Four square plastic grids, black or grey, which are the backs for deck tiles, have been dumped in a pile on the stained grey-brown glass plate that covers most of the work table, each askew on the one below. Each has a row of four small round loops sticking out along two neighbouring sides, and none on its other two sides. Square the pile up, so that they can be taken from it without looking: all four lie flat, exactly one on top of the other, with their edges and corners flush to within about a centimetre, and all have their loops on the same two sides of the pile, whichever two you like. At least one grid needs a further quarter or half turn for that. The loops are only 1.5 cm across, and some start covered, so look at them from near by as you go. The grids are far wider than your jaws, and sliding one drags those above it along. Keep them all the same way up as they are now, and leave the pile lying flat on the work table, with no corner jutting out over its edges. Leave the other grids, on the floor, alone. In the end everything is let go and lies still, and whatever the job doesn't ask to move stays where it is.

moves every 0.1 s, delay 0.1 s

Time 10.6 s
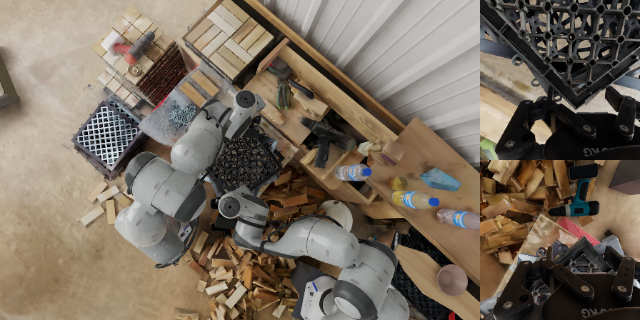C585 R494815232501600500401501511082e583685189 L505814324500600499401500510082e452674249

R526499498500485500500 L475500498500486500500
R525499500500485500500e513489492 L474500497500485500500
R524499502500486501500e512490493 L475500496500485500500
R524499502500486501500 L476500496500486500500
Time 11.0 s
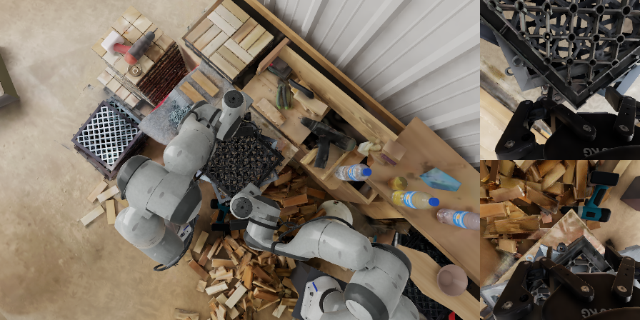C585 R504815232500600500401500489082e589682187 L494814323500600499401500488082e449671247

R524500503500485500500 L476500494500486500500
R524500504500485500500 L475500493500485500500
R523499506500486501500 L477499491501485499500
R523499507500486501500 L477500490501486499500
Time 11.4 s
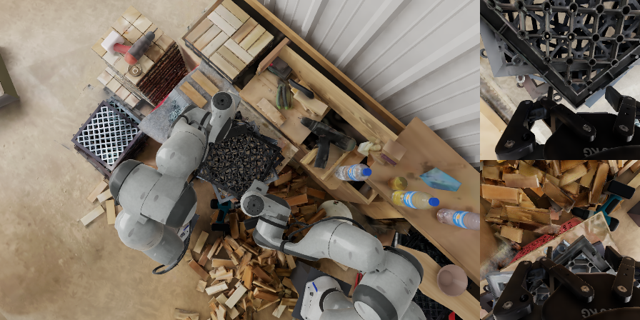C585 R513815234500600500405500468082e595680186 L484814321500600499406499467082e446669245

R523499509500485500500 L477500489500486500500
R521500510500485500500 L477500488500485500500
R520499511499485500500 L479499487500485500500
R520500511499485501500 L480500484500485500500
